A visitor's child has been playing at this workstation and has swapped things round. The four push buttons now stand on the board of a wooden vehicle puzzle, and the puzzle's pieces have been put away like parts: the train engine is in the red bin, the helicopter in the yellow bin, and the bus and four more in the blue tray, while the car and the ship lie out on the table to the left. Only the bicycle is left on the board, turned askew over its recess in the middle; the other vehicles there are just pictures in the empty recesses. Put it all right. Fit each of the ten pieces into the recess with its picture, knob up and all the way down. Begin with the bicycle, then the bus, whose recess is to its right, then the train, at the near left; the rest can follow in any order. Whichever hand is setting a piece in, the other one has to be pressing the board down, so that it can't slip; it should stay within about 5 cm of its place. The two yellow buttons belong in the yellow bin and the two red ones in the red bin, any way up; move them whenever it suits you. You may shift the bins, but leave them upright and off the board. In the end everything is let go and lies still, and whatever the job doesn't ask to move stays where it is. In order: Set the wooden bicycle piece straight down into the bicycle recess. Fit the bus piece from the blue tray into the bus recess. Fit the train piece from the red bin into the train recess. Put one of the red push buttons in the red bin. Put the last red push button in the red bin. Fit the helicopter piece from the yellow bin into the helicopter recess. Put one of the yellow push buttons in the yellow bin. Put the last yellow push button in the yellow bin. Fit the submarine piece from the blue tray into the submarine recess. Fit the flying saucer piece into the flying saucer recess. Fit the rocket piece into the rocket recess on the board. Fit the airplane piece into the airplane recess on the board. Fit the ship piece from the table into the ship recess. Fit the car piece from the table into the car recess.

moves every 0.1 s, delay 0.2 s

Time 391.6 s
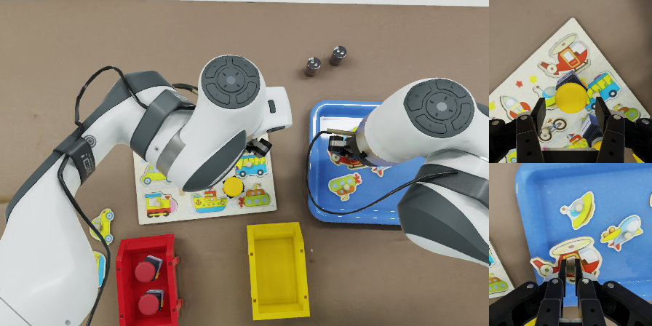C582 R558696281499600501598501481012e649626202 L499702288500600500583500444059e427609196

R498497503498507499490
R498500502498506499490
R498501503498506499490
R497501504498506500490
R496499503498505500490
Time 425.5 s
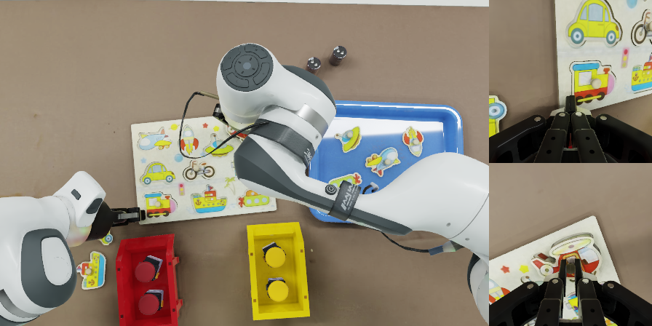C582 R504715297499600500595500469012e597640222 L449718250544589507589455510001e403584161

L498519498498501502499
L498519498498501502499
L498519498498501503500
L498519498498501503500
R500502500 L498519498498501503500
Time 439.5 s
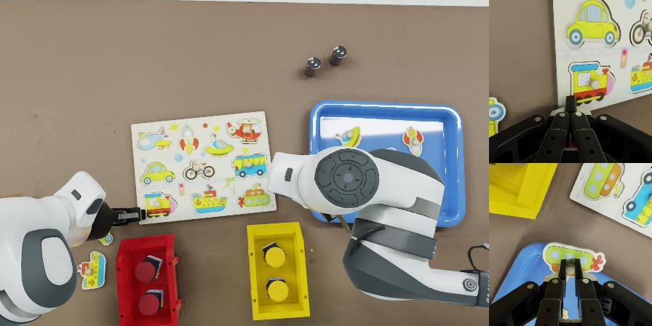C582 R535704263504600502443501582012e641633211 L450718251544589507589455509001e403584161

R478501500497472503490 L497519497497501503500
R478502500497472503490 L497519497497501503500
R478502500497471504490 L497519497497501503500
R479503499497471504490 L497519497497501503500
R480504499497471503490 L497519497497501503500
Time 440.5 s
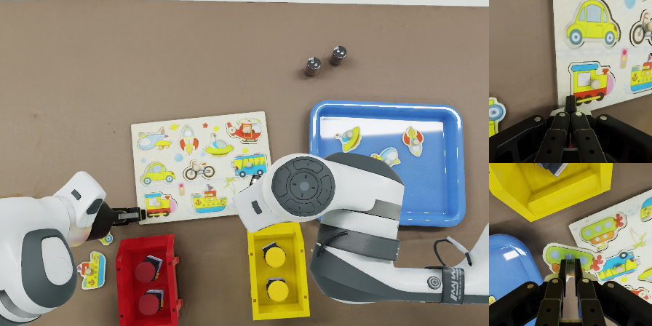C582 R521703262503600503403503524012e631637216 L450718251544589507589455509001e403584161

R479507500497471503490 L497519497497501503500
R480508500496472502490 L497519497497501503500
R481511500496472502490 L497519497497501503500
R481513500496471502490 L497519497497501503500
R484518500497479503490 L497519497497501503500
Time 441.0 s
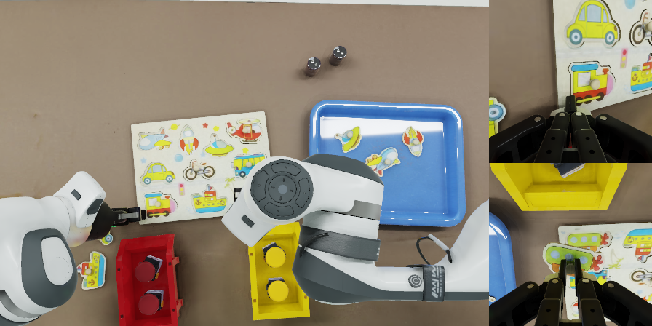C582 R515703261503600503400503491012e627639219 L450718251544589507589455509001e403584161

R487521500497487503490 L497519497497501503500
R490522500497493503490 L497519497497501503500
R491521501497496503490 L497519497497501503500
R492515501497497504490 L497519497497501503500
R493511502497498504490 L497519497497501503500
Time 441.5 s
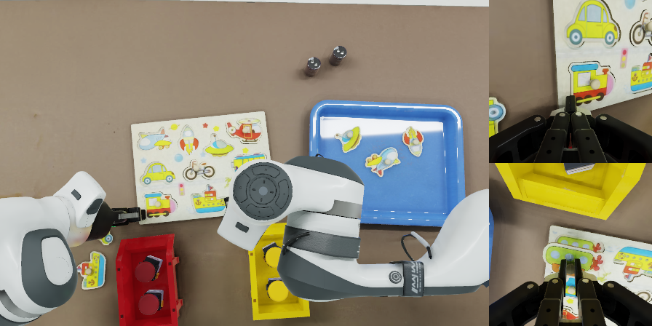C582 R511709260504600503404505471012e623641220 L450718251544589507589455509001e403584161

R493507502497498505490 L497519497497501503500
R494506502498498505490 L497519497497501503500
R494505502498498505490 L497519497497501503500
R494506502498498504490 L497519497497501503500
R495505501498499504490 L497519497497501503500
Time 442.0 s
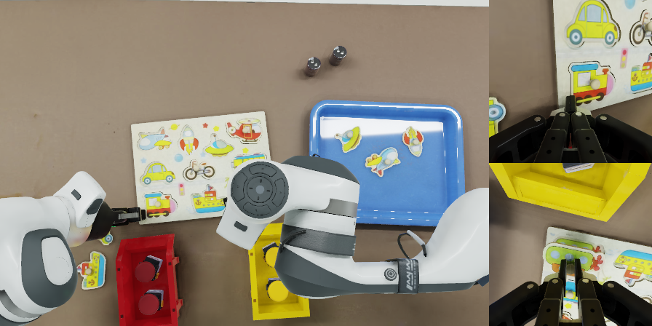C582 R511710261504600503405504470012e622643221 L450718251544589507589455509001e403584161

R496507500498499503490 L497519497497501503500
R497508499 L497519497497501503500
R499506499 L497519497497501503500
R500506499 L497519497497501503500
R501506500e501494499 L497519497497501503500
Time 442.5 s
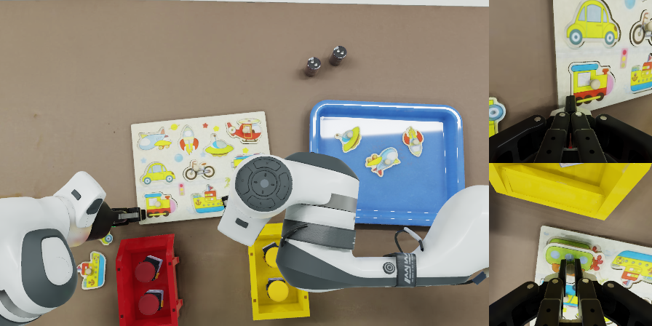C582 R509713261501600500405501469012e623647222 L450718251544589507589455509001e403584161

R502505500e501492498 L497519497497501503500
R503503500 L497519497497501503500
R504500500 L497519497497501503500
R504498500 L497519497497501503500
R504497500 L497519497497501503500
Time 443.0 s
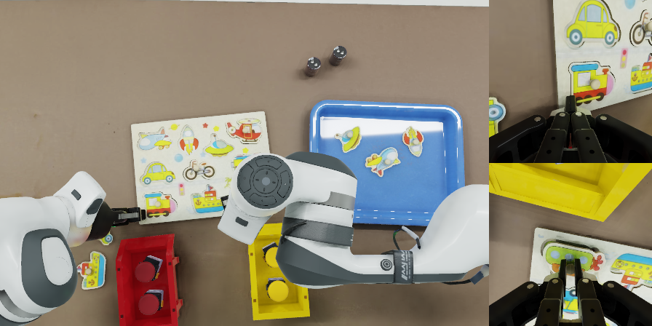C582 R509715261499600499405499469012e623648222 L450718251544589507589455509001e403584161

R504497500 L497519497497501503500
R504497500 L497519497497501503500
R504498500 L497519497497501503500
R504498499 L497519497497501503500
R503499498 L497519497497501503500
R502500496 L497519497497501503500
R501500496 L497519497497501503500
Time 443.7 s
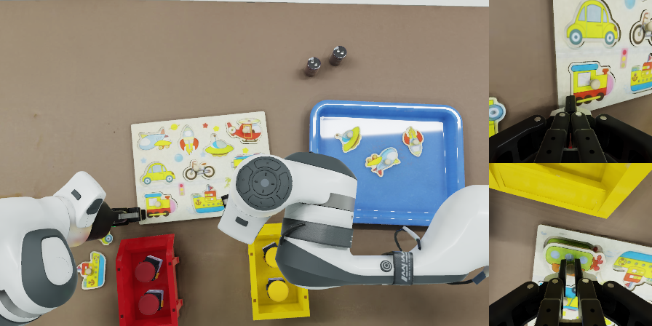C582 R509715262501600502405501469012e623647222 L450718251544589507589455509001e403584161

R500500496 L497519497497501503500
R500500497 L497519497497501503500
L497519497497501503500
L497519497497501503500
L497519497497501503500
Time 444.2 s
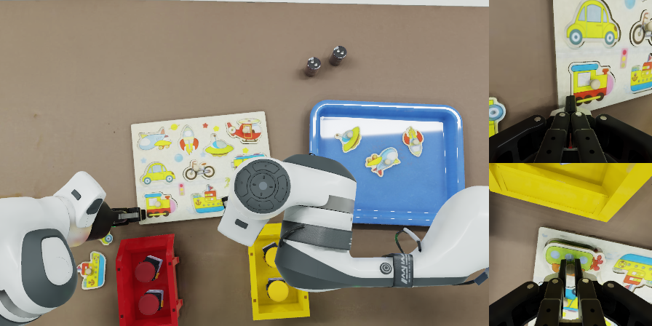C582 R509715261501600501405501469012e623646221 L450718251544589507589455509001e403584161

L497519497497501503500
L497519497497501503500
L497519497497501503500
L497519497497501503500
L497519497497501503500
L497519497497501503500
L497519497497501503500
L497519497497501503500
L497519497497501503500
L497519497497501503500
R500502500 L497519497497501503500
R500504499499501501490 L497519497497501503500
R500506499 L497519497497501503500
R500507498 L497519497497501503500
R499507498 L497519497497501503500
R499506498 L497519497497501503500
R498504499 L497519497497501503500
R498504499 L497519497497501503500
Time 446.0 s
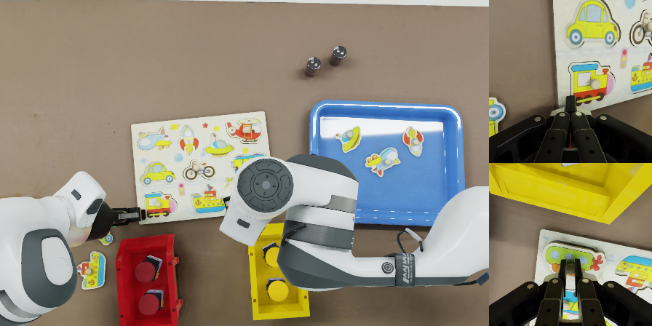C582 R510716261501600501405501469012e623646221 L450718251544589507589455509001e403584161

R498503499 L497519497497501503500
R498503499 L497519497497501503500
R498503499 L497519497497501503500
R498503499 L497519497497501503500
R499502500 L497519497497501503500
L497519497497501503500
L497519497497501503500
R500500502 L497519497497501503500
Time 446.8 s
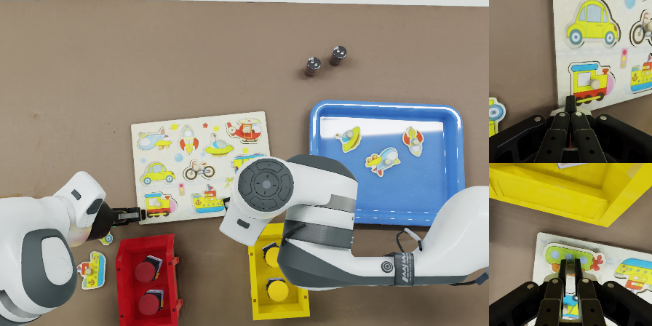C582 R510717260500600499405500470012e624647221 L450718251544589507589455509001e403584161

R500499502 L497519497497501503500
R500499502 L497519497497501503500
R500499502 L497519497497501503500
R500499502 L497519497497501503500
R500499502 L497519497497501503500
R500499502 L497519497497501503500
R500499502 L497519497497501503500
L497519497497501503500
L497519497497501503500
L497519497497501503500
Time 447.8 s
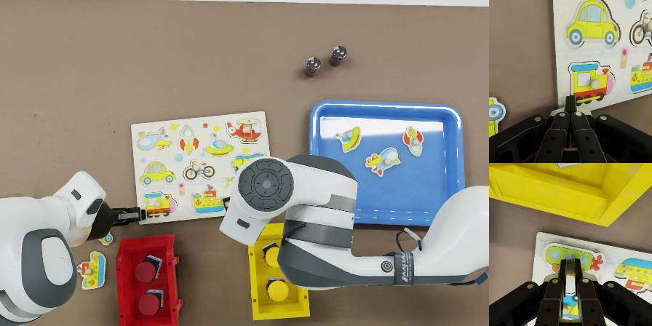C582 R510717260500600500405500470012e624647221 L450718251544589507589455509001e403584161

L497519497497501503500
L497519497497501503500
R500501500 L497519497497501503500
R500502500 L497519497497501503500
R501503499 L497519497497501503500
R501504499 L497519497497501503500
R501507499 L497519497497501503500
R500509499 L497519497497501503500
R500508498 L497519497497501503500
R499507498e499498500 L497519497497501503500
R499505498 L497519497497501503500
R499504498 L497519497497501503500
R500504498 L497519497497501503500
